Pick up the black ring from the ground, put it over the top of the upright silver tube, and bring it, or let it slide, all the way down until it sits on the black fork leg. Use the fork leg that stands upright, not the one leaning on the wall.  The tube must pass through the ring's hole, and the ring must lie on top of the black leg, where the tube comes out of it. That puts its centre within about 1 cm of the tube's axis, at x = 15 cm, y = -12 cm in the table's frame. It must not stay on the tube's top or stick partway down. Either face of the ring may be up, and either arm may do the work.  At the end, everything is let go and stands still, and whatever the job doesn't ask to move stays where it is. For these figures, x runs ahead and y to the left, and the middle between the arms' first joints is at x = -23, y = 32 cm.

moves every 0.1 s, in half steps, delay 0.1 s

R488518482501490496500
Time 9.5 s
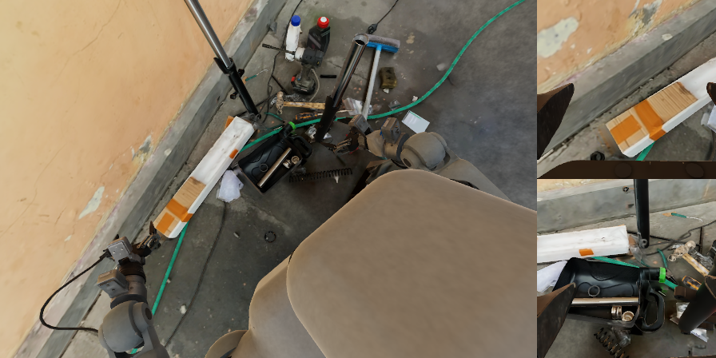C574 R548708351440562550562497578102e644653240 L400707271466561572589496546102e462664134

R478536462501480491500
R465562435499468487494
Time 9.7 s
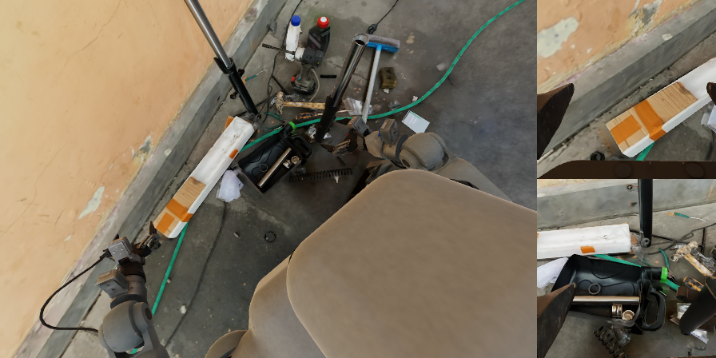C574 R544713347438564545553493584101e646651243 L400707271466561572589496546102e462664134

R457580420502460484494
R454586413501456481491e529480583
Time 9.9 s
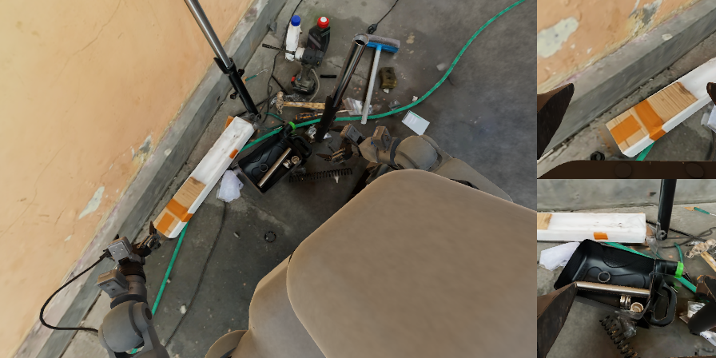C574 R540719341437567539543489589097e648649248 L400707271466561572589496546102e462664134

R453584412500456483494e523492595
R452580416502458484493
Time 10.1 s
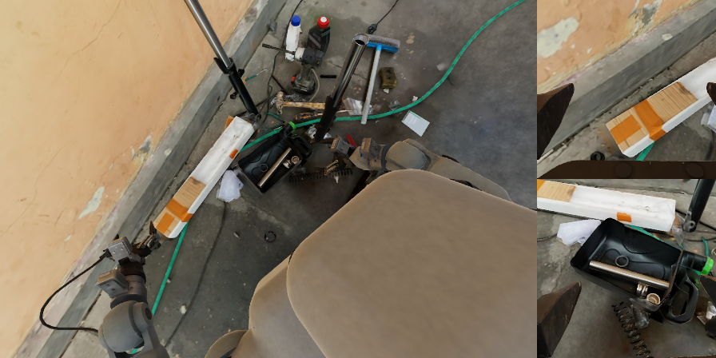C574 R535727333436571529527486595092e650648257 L400707271466561572589496546102e462664134

R452582416503458482495
R452582416501456481493
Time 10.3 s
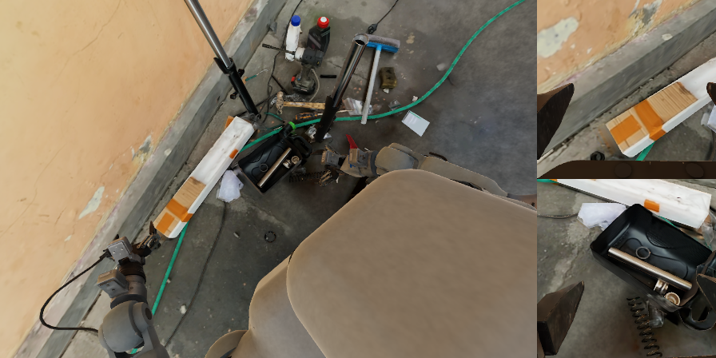C574 R529736324437575520511483598089e651650268 L400707271466561572589496546102e462664134

R452582416500456483495
R452580416502456484493
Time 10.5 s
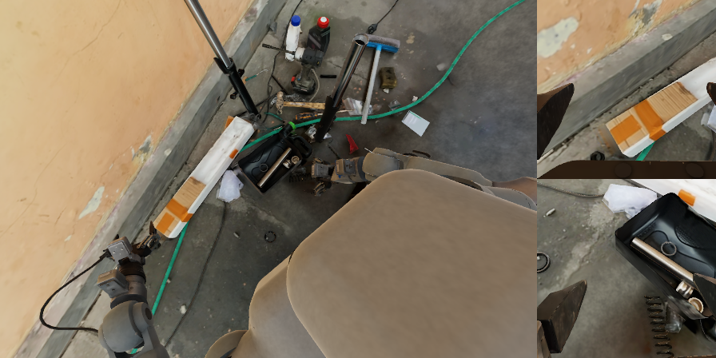C574 R522746314441580508490482598084e648656280 L400707271466561572589496546102e462664134

R452582416503456482495
R452580416503458482492
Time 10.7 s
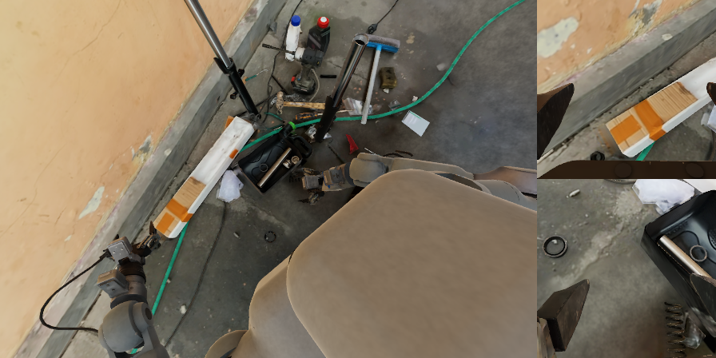C574 R518753307444583502477482596081e644662286 L400707271466561572589496546102e462664134

R451580418502458484494
R448580415500458483500
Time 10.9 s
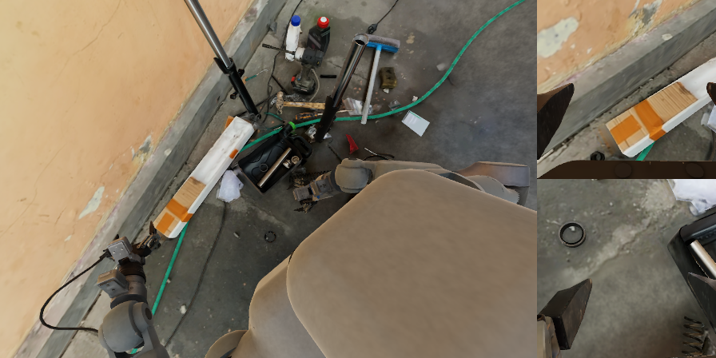C574 R513761298450586495461483591077e637670292 L400707271466561572589496546102e462664134

R450580419503458482500
R451580418503456482500
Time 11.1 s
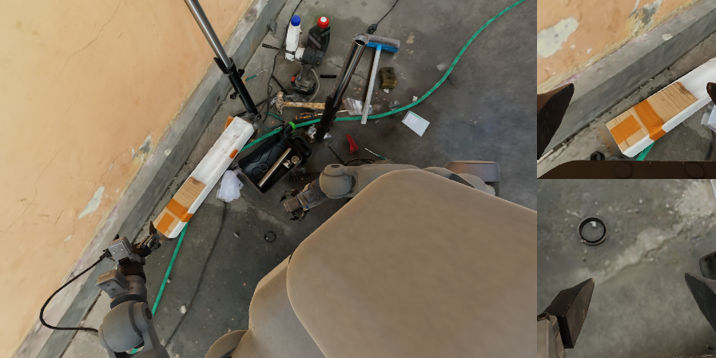C574 R507769290457590489447485583076e627679296 L400707271466561572589496546102e462664134

R454582417503456482500
R459572431502464484500e398568498
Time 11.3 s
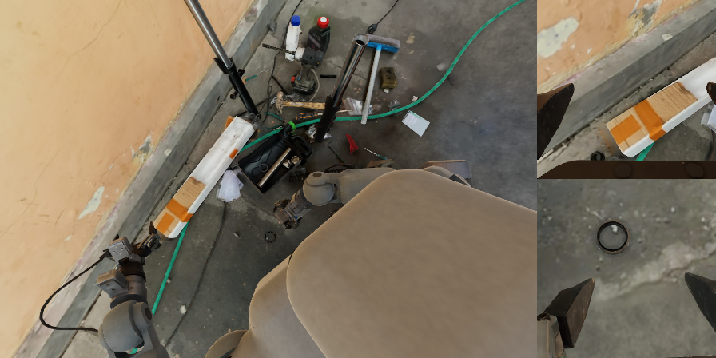C574 R502778281465592484433488573076e616687297 L400707271466561572589496546102e462664134

R466562441501468486500e410558484
R476546458500478490500
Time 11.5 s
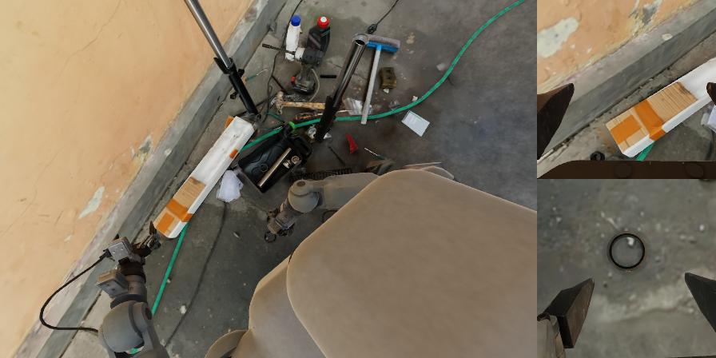C574 R498784274472594480424491565076e607693297 L400707271466561572589496546102e462664134

R484534471502484494500
R495518486502492497500
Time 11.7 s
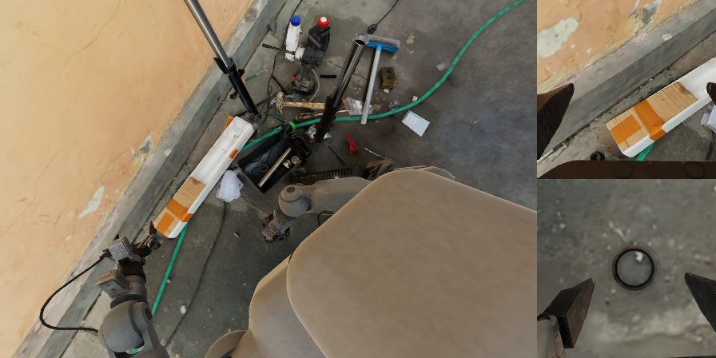C574 R496787271476595479421493560076e602695297 L400707271466561572589496546102e462664134

R497504493e493506490
hold
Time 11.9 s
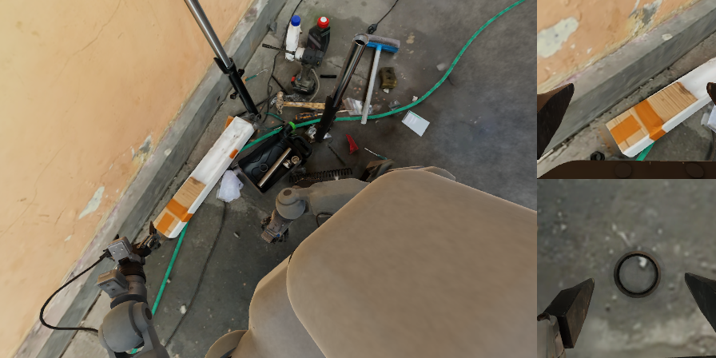C574 R496788270476595480420493559076e601696296 L400707271466561572589496546102e462664134

hold
hold
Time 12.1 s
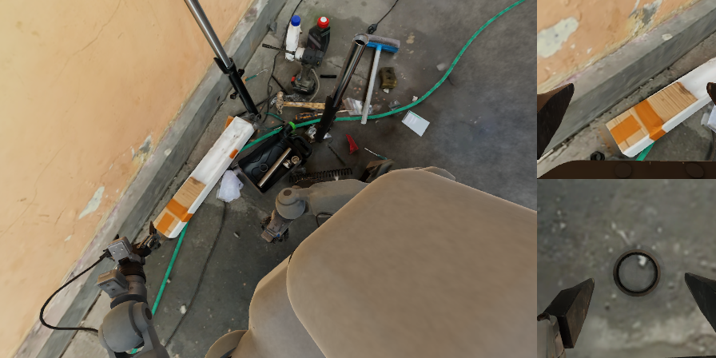C574 R495788270476595479420493560076e601696296 L400707271466561572589496546102e462664134

hold
R500516497
R498534496
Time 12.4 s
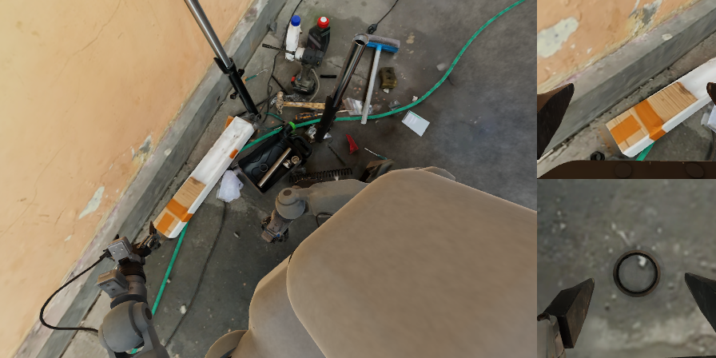C574 R495789270476595479420493559076e601697295 L400707271466561572589496546102e462664134

R501542498500500497492
R504542498500500497492e491512471
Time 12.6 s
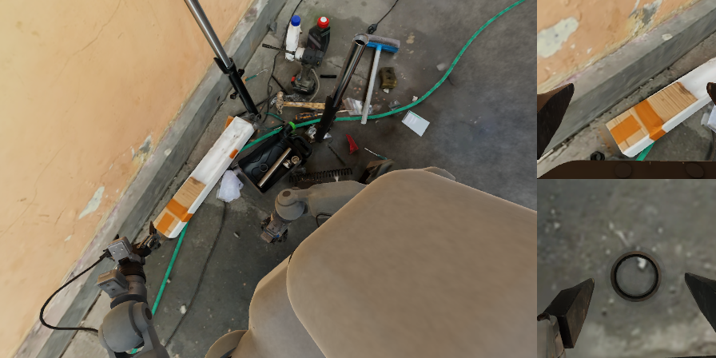C574 R495793270476595479420493559074e599698293 L400707271466561572589496546102e462664134

R502530501500500500490e495510469
R504520498498502499493
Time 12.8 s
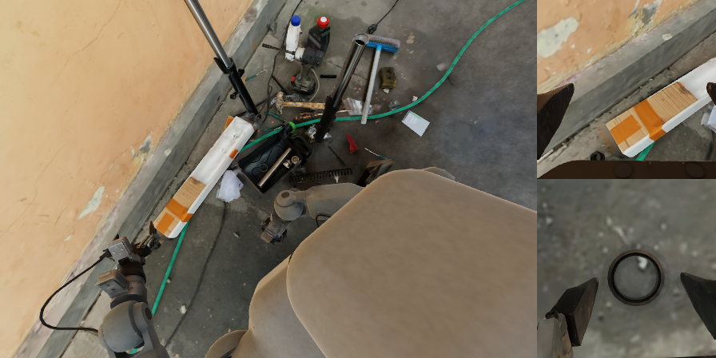C574 R495796269476595479420493559067e599698291 L400707271466561572589496546102e462664134

R502510501500502500472
R499504502502500501475
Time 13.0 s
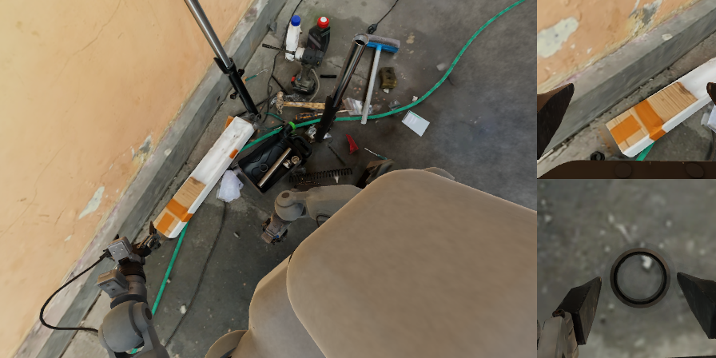C574 R495797270476595479420493560056e599699290 L400707271466561572589496546102e462664134

R500502500500500500483
R500502500500500500490
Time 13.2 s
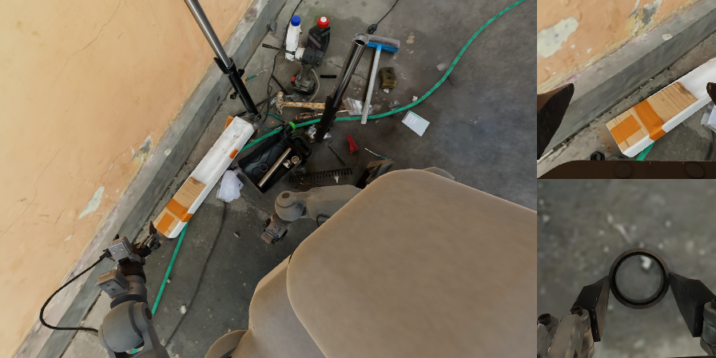C574 R495797269476595479420493560050e599699290 L400707271466561572589496546102e462664134

R502502501500500500490
R502500501500500500490
R500500500
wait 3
R502470511
R503440520
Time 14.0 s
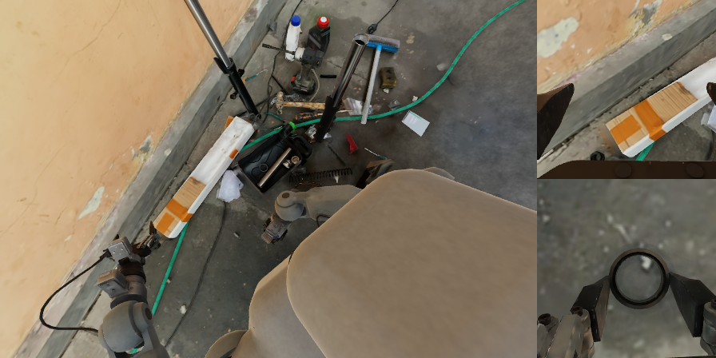C574 R496796270477595479420494559050e600698291 L400707271466561572589496546102e462664134

R500406547
R499382566
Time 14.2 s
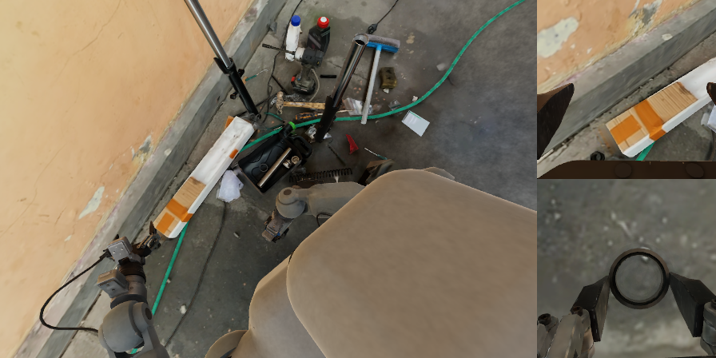C574 R497788273478595478420495559050e602696294 L400707271466561572589496546102e462664134

R498378588e524476539
R499384590e518476540
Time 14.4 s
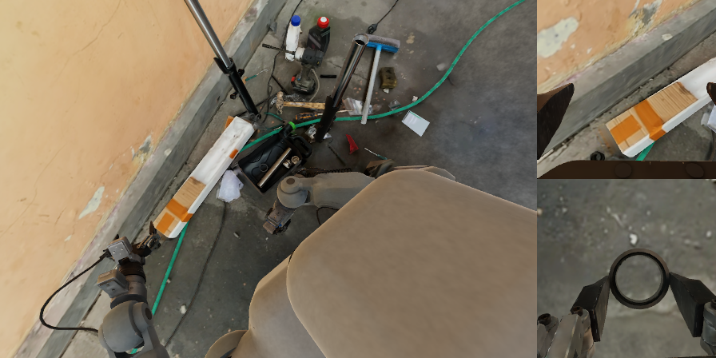C574 R498775281478595478420495559050e605694299 L400707271466561572589496546102e462664134

R503394598
R506396605
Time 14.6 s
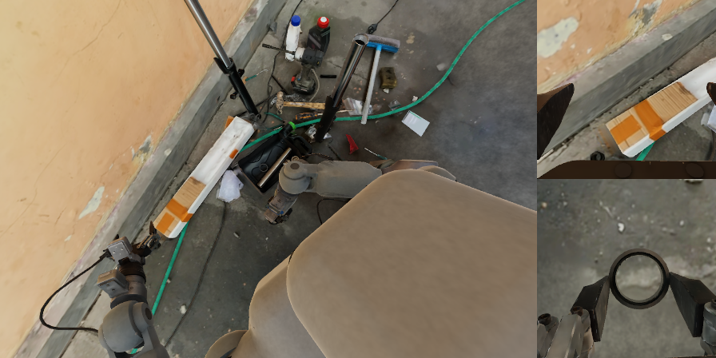C574 R499762293477595478420495560050e607690305 L400707271466561572589496546102e462664134

R509396603
R513396601e516438583
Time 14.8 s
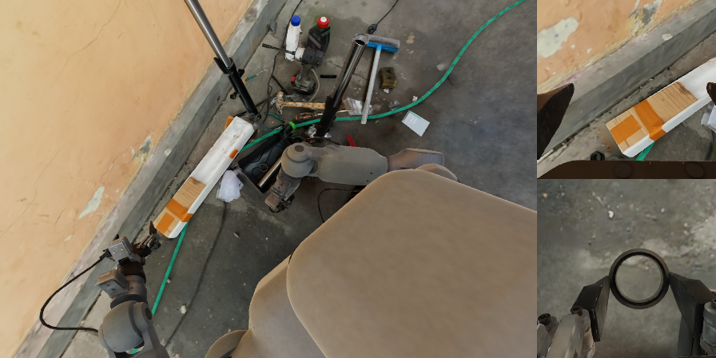C574 R500754301477595478420495560050e608686310 L400707271466561572589496546102e462664134

R521392594e524424586
R529390593
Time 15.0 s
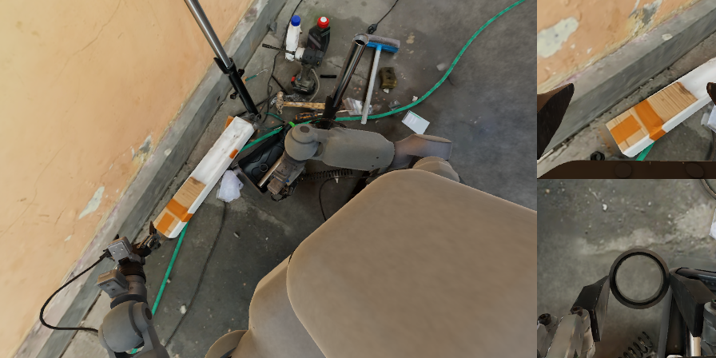C574 R503744310477595478420494560050e610680318 L400707271466561572589496546102e462664134

R535384575
R538382570e540400561
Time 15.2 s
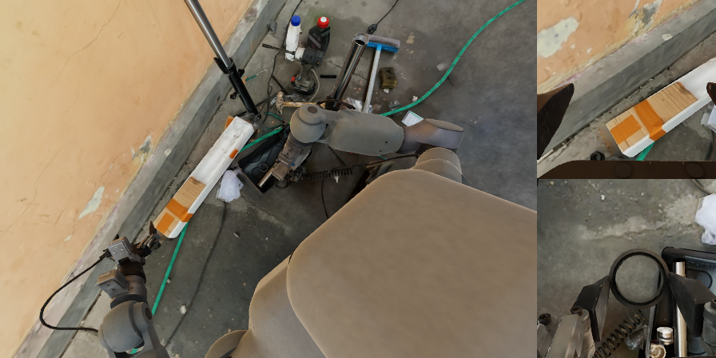C574 R507732318477595478420495560050e614671324 L400707271466561572589496546102e462664134

R545380560e548378560
R552382557
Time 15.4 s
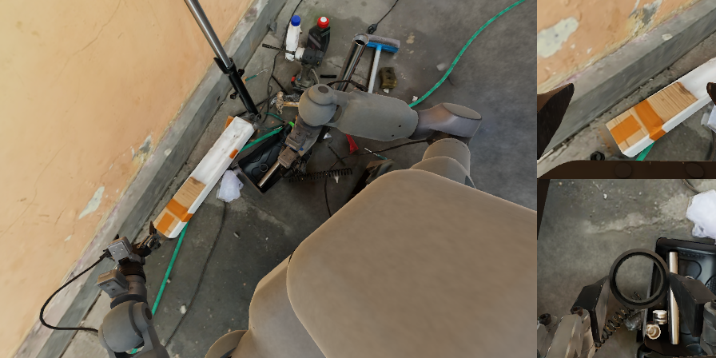C574 R512720324476595478420494560050e618660329 L400707271466561572589496546102e462664134

R556380545504504501490
R557378544504510501490e560376502
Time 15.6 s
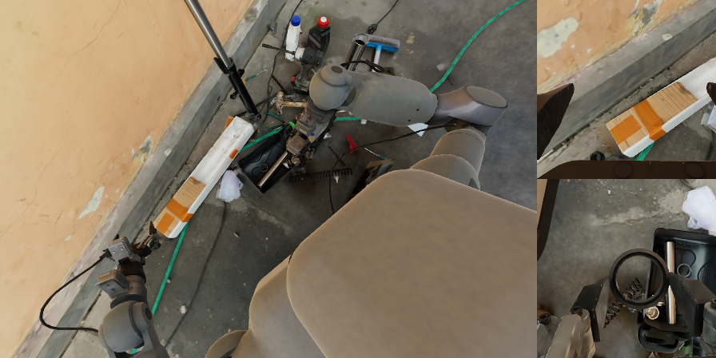C574 R517707328476595478421494561050e624648331 L400707271466561572589496546102e462664134

R560378541503526500490e570354482
R558380542504540498490
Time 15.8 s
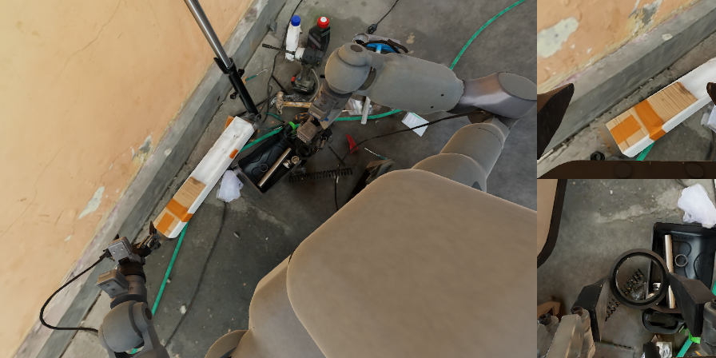C574 R524694332474594480427494568050e632633329 L400707271466561572589496546102e462664134

R561384542504542498490
R562384537504542498490
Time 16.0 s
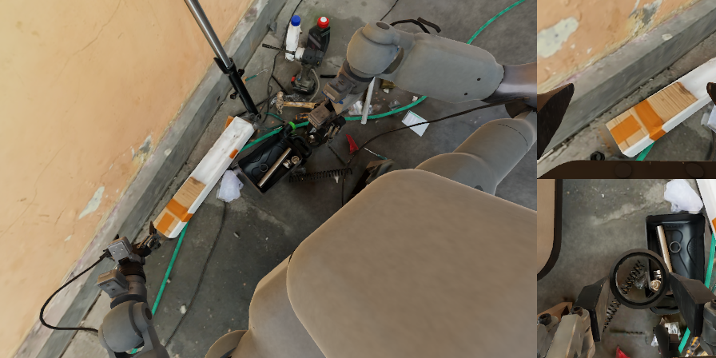C574 R531679337470594485442494581050e640607320 L400707271466561572589496546102e462664134

R567386541505544496490
R565384540504544498490e512346371
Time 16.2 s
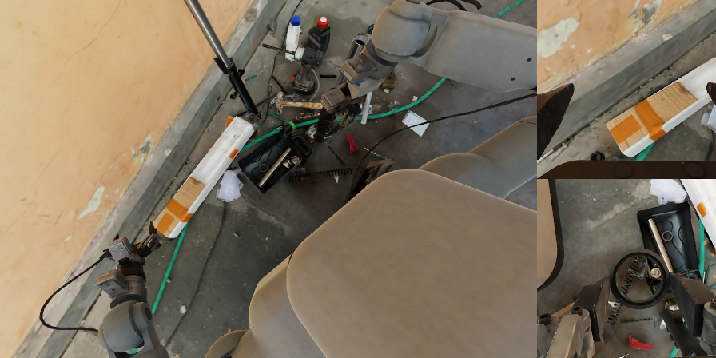C574 R537669340470595490452494587050e642593311 L400707271466561572589496546102e462664134

R562386547503546500490e499370376
R565386554504546498490
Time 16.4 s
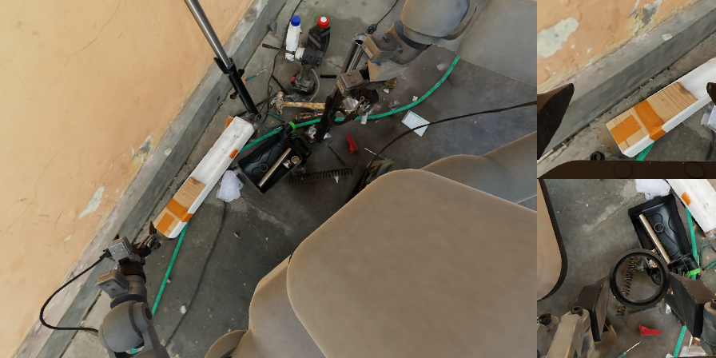C574 R543657345468595495467494594050e643581299 L400707271466561572589496546102e462664134

R556390565501546498490
R549394580500546500490e467426444
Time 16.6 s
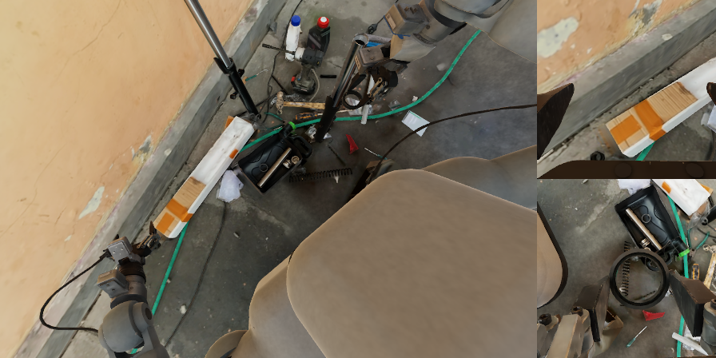C574 R550646351469595500483494598050e641573291 L400707271466561572589496546102e462664134

R534412603502536501490e447420484
R527432623504528498490
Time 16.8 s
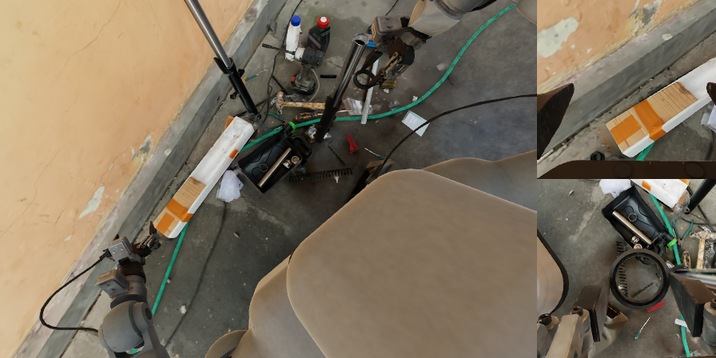C574 R554636361469595505496493600050e637567289 L400707271466561572589496546102e462664134

R509462617500516500490
R496478608e438460566
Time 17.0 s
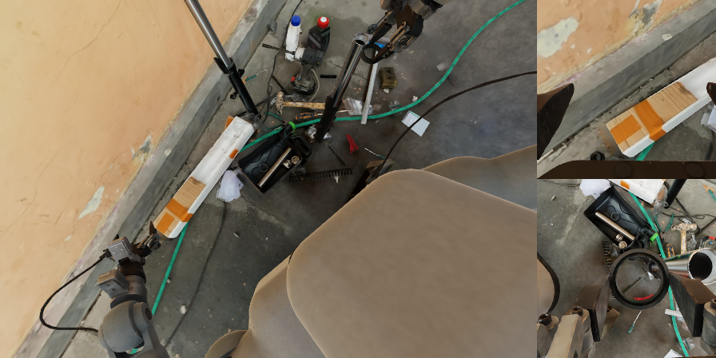C574 R556632373469595508502493600050e632562294 L400707271466561572589496546102e462664134

R494506577e440462548
R500518554
